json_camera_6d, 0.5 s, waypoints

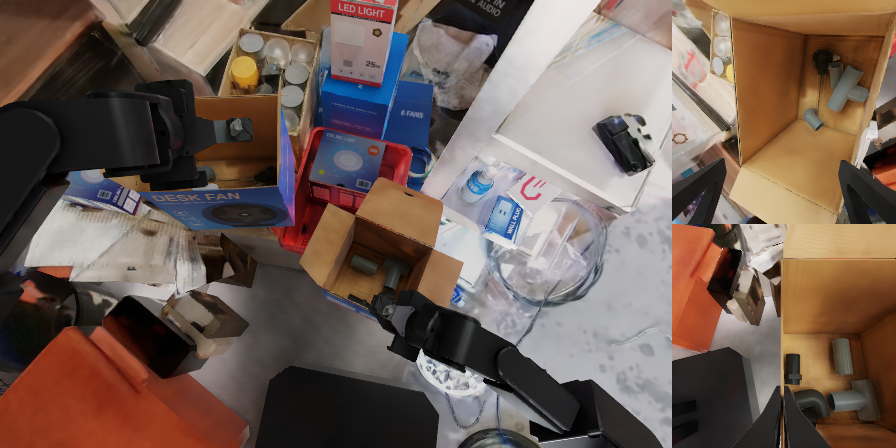R 73 161 649, -61 -5 79, 42 -87 27, 2. L -200 -119 498, -1 -22 98, 8 97 22, 80. Camera 976, 0 -28 -96
{"right": {"position": [0.073, 0.161, 0.649], "rotation": [-0.676, -0.494, -0.546, 0.417, -0.868, 0.268], "gripper": 0.002}, "left": {"position": [-0.200, -0.119, 0.498], "rotation": [0.997, -0.078, -0.011, 0.078, 0.973, 0.219], "gripper": 0.080}}

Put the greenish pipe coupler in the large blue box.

{"right": {"position": [0.073, 0.161, 0.649], "rotation": [-0.677, -0.494, -0.546, 0.417, -0.869, 0.269], "gripper": 0.000}, "left": {"position": [-0.070, -0.052, 0.483], "rotation": [0.997, 0.078, -0.002, -0.076, 0.987, 0.143], "gripper": 0.080}}
